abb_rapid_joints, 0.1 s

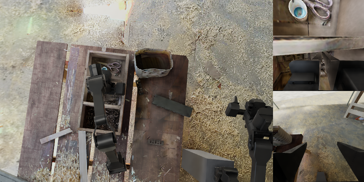R joints 0 69 74 -45 0 1, 351 -262 294, 77 -1 -64, -2 -100 -1, 86. L joints 18 116 83 -56 14 17, 373 334 47, 10 -23 -97, 0 -97 23, 2. Camera 186 195 1480, 13 1 -99, 10 -100 1
T_ROB_R: MoveAbsJ [-0.3,69.3,74.3,-44.6,0.1,1.1], vmax, fine, tool0;
T_ROB_R: g_MoveTo 86.0;
T_ROB_L: MoveAbsJ [17.8,115.5,82.9,-55.8,14.2,16.9], vmax, fine, tool0;
T_ROB_L: g_MoveTo 2.1;

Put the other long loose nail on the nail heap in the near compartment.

T_ROB_L: MoveAbsJ [17.8,115.3,83.3,-56.4,14.1,16.7], vmax, fine, tool0;
T_ROB_L: g_MoveTo 0.0;
